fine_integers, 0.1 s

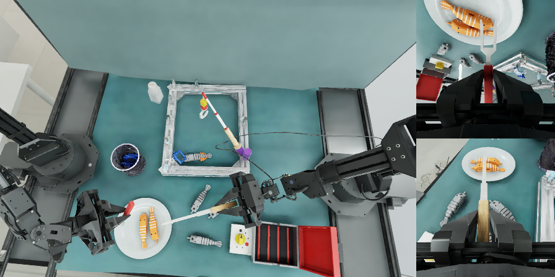R -116 -54 95, -31 84 -44, 94 35 0, 15. L -157 212 134, 25 -54 -80, 83 55 -11, 13. Camera -175 -21 802, 36 2 -93, 7 -100 1
-11622,-5373,9463,-12056,-17327,-7499,1504,-15676,21192,13441,11847,22963,-5292,1330

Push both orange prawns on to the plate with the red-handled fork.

-11498,-4816,10567,-11963,-17082,-7677,0,-15649,22840,12832,11593,25110,-4477,0
